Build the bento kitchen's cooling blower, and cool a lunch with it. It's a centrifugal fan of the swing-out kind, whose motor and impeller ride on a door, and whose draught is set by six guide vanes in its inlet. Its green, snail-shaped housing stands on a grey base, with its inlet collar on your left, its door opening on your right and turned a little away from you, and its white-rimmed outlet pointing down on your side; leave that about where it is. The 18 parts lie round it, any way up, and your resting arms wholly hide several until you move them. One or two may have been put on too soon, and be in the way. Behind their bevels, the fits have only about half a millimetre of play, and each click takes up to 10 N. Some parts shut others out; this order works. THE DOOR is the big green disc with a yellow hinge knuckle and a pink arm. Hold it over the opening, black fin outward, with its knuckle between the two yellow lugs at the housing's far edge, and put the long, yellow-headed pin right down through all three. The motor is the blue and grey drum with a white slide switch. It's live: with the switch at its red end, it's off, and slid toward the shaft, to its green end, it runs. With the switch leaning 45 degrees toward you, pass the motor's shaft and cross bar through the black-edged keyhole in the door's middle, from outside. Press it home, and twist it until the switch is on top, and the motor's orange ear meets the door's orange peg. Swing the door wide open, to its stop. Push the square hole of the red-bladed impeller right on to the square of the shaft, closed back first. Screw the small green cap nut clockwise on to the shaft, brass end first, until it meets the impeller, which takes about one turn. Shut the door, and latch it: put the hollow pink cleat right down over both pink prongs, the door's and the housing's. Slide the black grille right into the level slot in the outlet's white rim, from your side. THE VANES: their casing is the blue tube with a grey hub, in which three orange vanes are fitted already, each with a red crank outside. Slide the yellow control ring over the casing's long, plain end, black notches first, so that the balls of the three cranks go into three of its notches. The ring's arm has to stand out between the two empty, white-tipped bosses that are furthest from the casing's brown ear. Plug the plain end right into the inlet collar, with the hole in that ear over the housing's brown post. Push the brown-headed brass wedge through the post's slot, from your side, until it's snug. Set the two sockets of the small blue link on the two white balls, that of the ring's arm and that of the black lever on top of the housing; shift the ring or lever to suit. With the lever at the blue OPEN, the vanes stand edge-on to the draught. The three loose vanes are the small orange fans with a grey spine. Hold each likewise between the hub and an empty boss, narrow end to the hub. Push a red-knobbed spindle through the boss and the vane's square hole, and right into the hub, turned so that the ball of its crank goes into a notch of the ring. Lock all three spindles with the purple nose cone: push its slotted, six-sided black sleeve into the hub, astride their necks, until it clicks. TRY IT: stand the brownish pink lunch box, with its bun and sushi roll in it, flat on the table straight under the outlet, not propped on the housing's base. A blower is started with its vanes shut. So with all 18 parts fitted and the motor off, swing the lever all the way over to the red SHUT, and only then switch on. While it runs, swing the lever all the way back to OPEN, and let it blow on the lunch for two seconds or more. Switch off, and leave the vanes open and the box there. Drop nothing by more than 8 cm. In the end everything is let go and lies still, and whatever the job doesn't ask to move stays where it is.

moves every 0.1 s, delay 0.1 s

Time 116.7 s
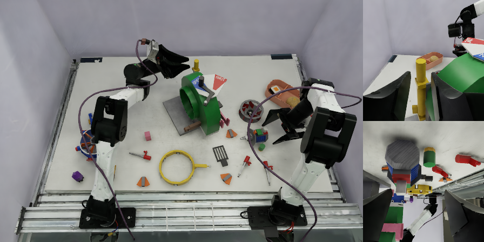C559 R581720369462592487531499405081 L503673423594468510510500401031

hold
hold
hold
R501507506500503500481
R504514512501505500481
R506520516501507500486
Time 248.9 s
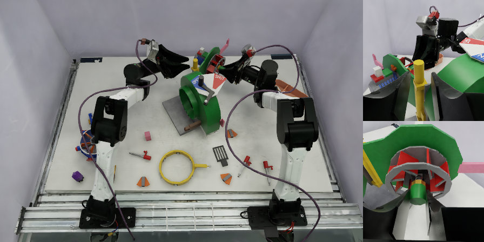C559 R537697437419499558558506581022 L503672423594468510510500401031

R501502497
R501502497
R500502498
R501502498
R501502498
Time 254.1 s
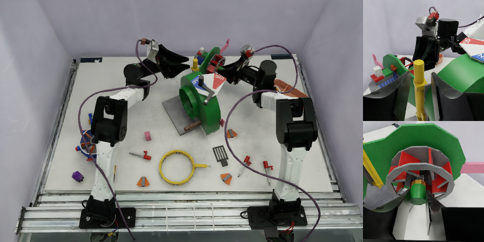C559 R536697437419499558558507581022 L503672423594468510510500401031

R502499499
R502499499
hold
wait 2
R500500500
R501500501
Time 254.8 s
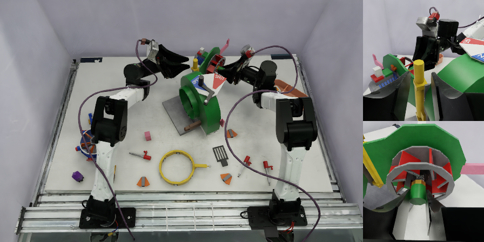C559 R536697437418498557557505582022 L503672423594468510510500401031

hold
R502500501
R502500502
R502500503
R502500503
R503500504
R503500504
R503500504
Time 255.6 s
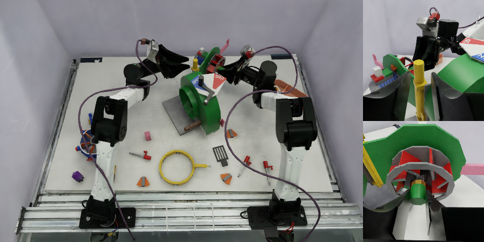C559 R536697437418497557557505582022 L503672423594468510510500401031

R503500504
R503500504
R502500503
R502500503
R502500503
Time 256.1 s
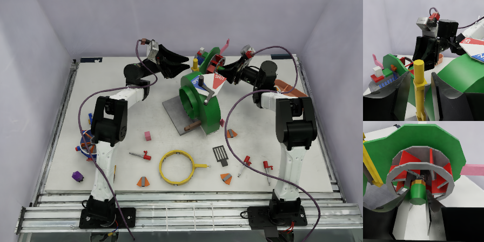C559 R536697437417497556556504583022 L503672423594468510510500401031

R502500503
R502500502
R502500502
R502500501
hold
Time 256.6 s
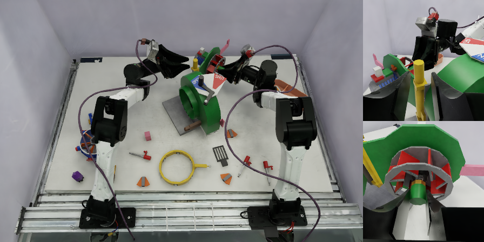C559 R536697437417497556556505583022 L503672423594468510510500401031

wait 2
R501500501500502501490
R500500502
R499499502
R498499502
R497499502
R496499502
R496500502
R496499501
R496499501
R496499501
R496499501
R497499501
R498499502
R499499502
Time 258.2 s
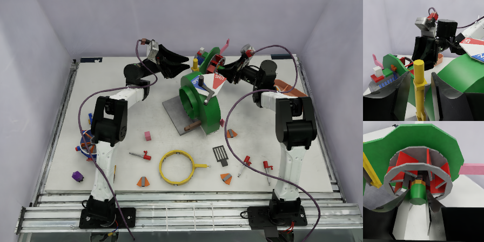C559 R536697437418497557557506582022 L503672423594468510510500401031

hold
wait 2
R499499501497501503490
R499499501493500506490
R498499500489500509490
R497499500487499511490
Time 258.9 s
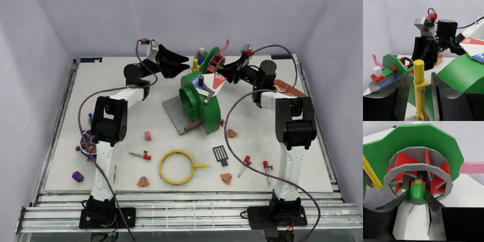C559 R536698438419497558558511581022 L503672423594468510510500401031

R498499501484499513490
R499499499481498515490
R499499498479497516490
R499500498478496517490
R499500498478496517490
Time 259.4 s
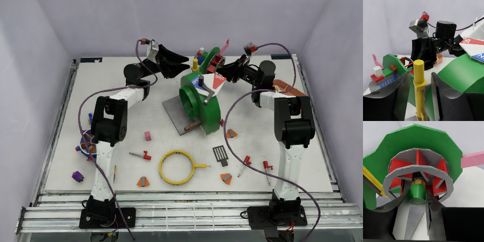C559 R535698438420496560556534576022 L503672423594468510510500401031

R499499499478496517490
R498500499477496517490
R498500499477496517490
R498500498477497517490
R499500499477497517490
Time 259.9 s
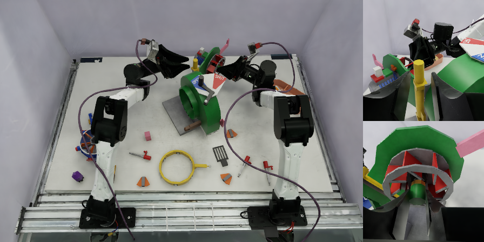C559 R535698439421495561545563564022 L503672423594468510510500401031

R499500499477497517490
R500500499477497517490
R499501499477497517490
R499500499477497518490
R499500499477498518490
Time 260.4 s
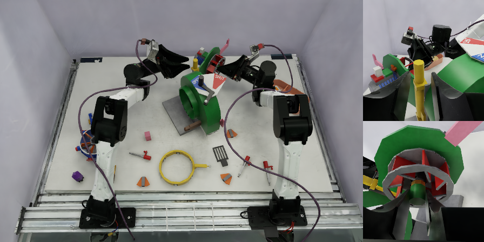C559 R535698439421495562530584545022 L503672423594468510510500401031

R500501499477498518490
R500501499477498517490
R500501499477498517490
R500501499476498517490
R500501499476498517490
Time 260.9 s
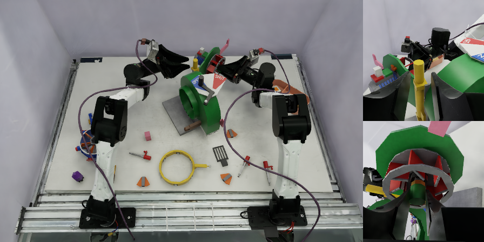C559 R535699439422495563512597522022 L503672423594468510510500401031

R500501499476498518490
R500501499476498518490
R500501499476498518490
R500501499476498518490
R500501499476498518490
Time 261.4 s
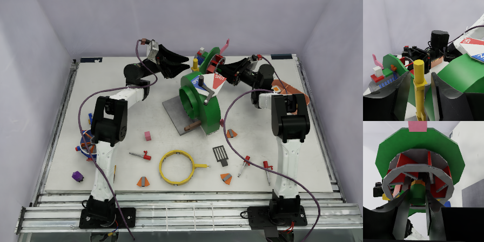C559 R535699439423496563493600497022 L503672423594468510510500401031

R500502499476499518490
R501501499482499513490
R501501499487500509490
R501501499492500505490
R501500499494500504490
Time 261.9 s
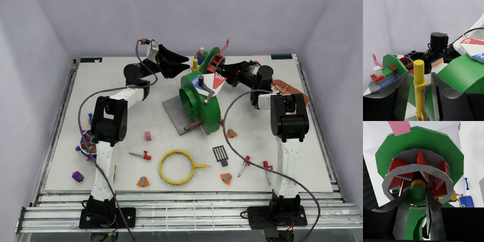C559 R535700439422497563478595477022 L503672423594468510510500401031

R501500499496500503490
R501500499496501502490
R501500499497501502490
R501500499497501501490
R501500499498500501514
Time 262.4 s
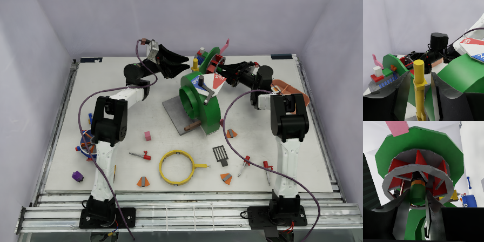C559 R535700439422497563477594475022 L503672423594468510510500401031

R501500499500500500507
R502500498500500500508
R501502494
R503502489498495499500
R503502486497494498500
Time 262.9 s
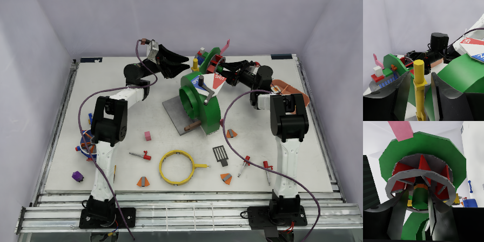C559 R535699440424497565476594477030 L503672423594468510510500401031

R504502484497493498500
R506502482497493498510
R508501480497493497510
R509500478497492497508
R508496478498492497500
R505495480515492483500
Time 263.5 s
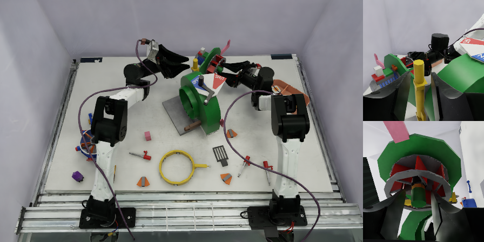C559 R537701440425498566476594476039 L503672423594468510510500401031

R502495481532492469500
R500496482547493456500
R501495483555493450500
R501494484560493447500
R501497485561493446500
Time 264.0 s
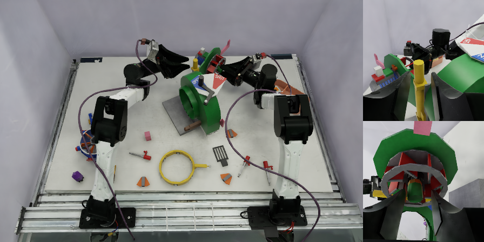C559 R538700439425498566513598517040 L503672423594468510510500401031

R501500485561494445500
R500504484561494444500
R498507483543494458500
R497507484526493473500
R497511485510493485500
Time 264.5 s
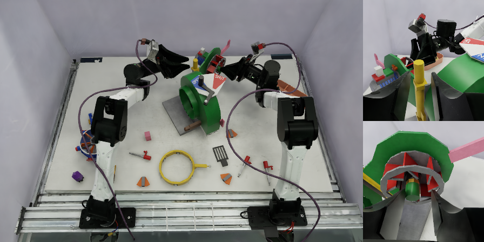C559 R539696439424496565557543569040 L503672423594468510510500401031

R498512485501494491500
R497513484498494494500
R497513484496494496500
R497514485494494497500
R497513488493494498500
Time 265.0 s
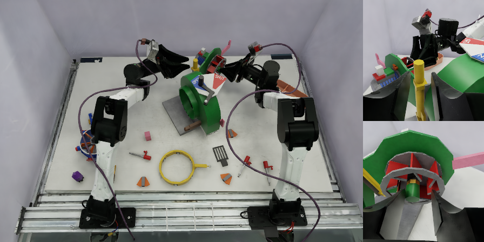C559 R539696438423497564560530574040 L503672423594468510510500401031

R498508492494496500500
R499499496498497501500
R500494499
R501493500
R502493501
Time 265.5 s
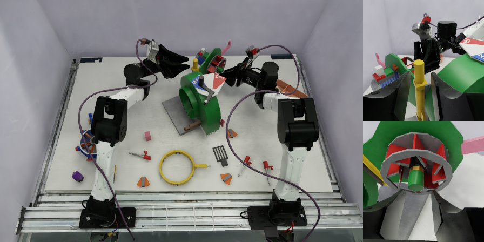C559 R538701435420503560557534575040 L503672423594468510510500401031

R502493502
R502493502
R502493502
R501493502
R501494502
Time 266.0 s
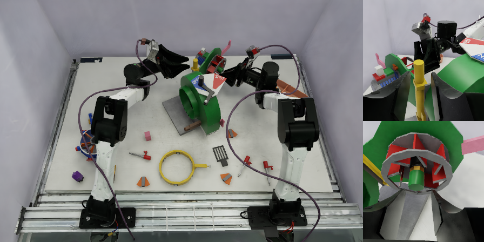C559 R538701435420502560557535575040 L503672423594468510510500401031

R500496502
R500498502
hold
hold
hold
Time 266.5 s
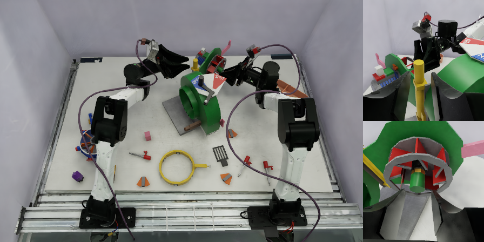C559 R538699435420501560557534575040 L503672423594468510510500401031

R501498500502503499500
R501496500504506498500
R500497500504506498492
R497500500502505499492
R493505502501502499494
R491509502
R492510502
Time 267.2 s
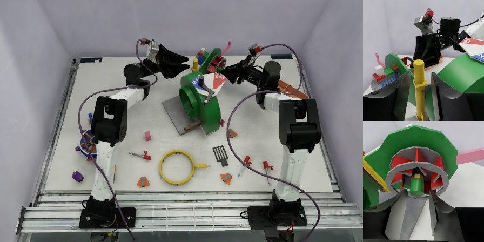C559 R539696435423499564560531573033 L503672423594468510510500401031

R492510501
R494510501
R495510502
R495510502
R495510502
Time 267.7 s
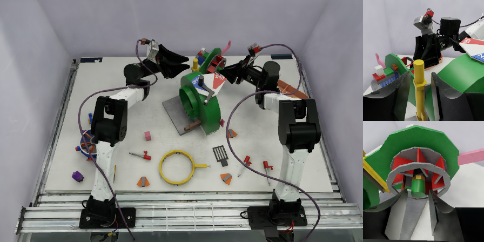C559 R539696435423499564560531573033 L503672423594468510510500401031

R495510501
R497510501
R499509502
R501509502
R501509501
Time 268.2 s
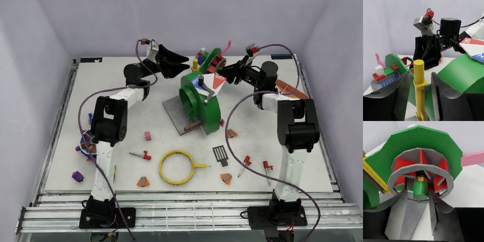C559 R537697436423499564560530574033 L503672423594468510510500401031

R500506500
R500502500
hold
R500499500500500500467
R500499499500500500467
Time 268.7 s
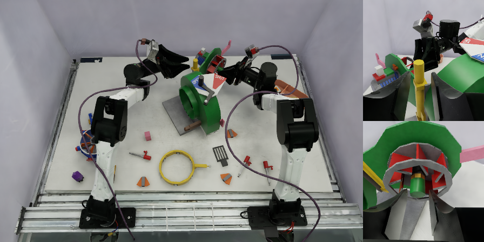C559 R537698436423500564561531573027 L503672423594468510510500401031

R500500499500500500479
R500500499500500500479
R500500499500500500479
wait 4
R500500500494500505490
R500500500488500510490
R499500500482500515490
R498500500479499518490
R499500501477499520490
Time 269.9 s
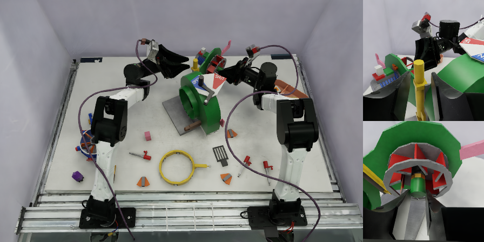C559 R537699436424500565559541569022 L503672423594468510510500401031

R499500501476498521490
R500500501476498521490
R500500501476498521490
R500500500476498521490
R499500500476497521490
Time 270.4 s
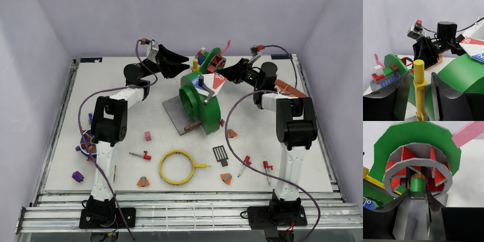C559 R537699436425500566548568555022 L503672423594468510510500401031

R499500500475497522490
R499500500475497522490
R499500500475498522490
R499500499475498522490
R499500500475497522490
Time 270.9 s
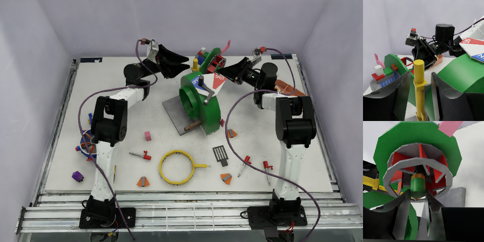C559 R537699436425500566530589535022 L503672423594468510510500401031

R498500500475497522490
R498500500475497522490
R498500500475497522490
R498500500475498521490
R498500500476498521490
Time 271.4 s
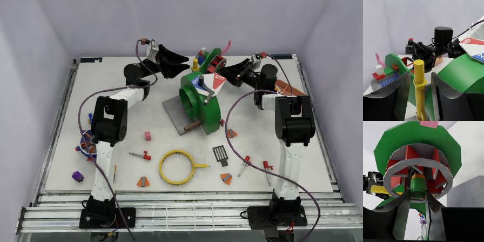C559 R537699436424500565509599510022 L503672423594468510510500401031

R498500501476498521490
R498500500476498522490
R498499500476498522490
R499499500476498521490
R499499500482499516490
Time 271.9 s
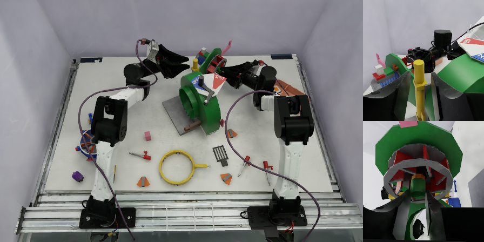C559 R537700436424501565487598483022 L503672423594468510510500401031

R499499500488499511490
R500499500493500507490
R499499500496500505490
R500500500498500502514
R501500499500500499507
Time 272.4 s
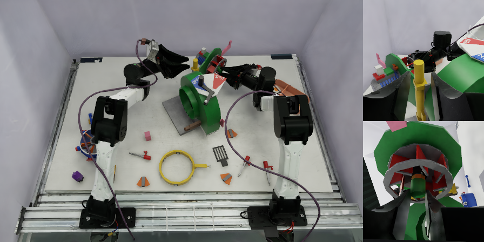C559 R537700436423501564478594472022 L503672423594468510510500401031

R502500498501500499508
R502500498
R504500496
R504499495
R506499493502499500511
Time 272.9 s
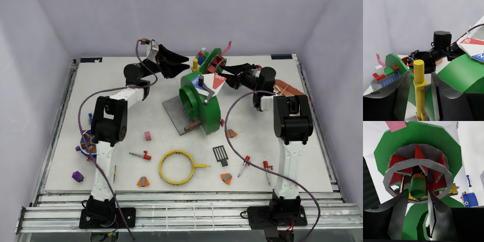C559 R537700436423501564478593471029 L503672423594468510510500401031

R507496492503499500511
R507495493503499500508
R507494495520499485500
R507493496537500470500
R507493497552500457500
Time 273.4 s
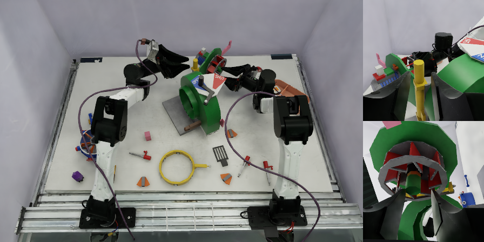C559 R537701434423501564481595476040 L503672423594468510510500401031

R506490497561500450500
R505490498564500446500
R505491498566500444500
R505492498566500443500
R503493497566500443500
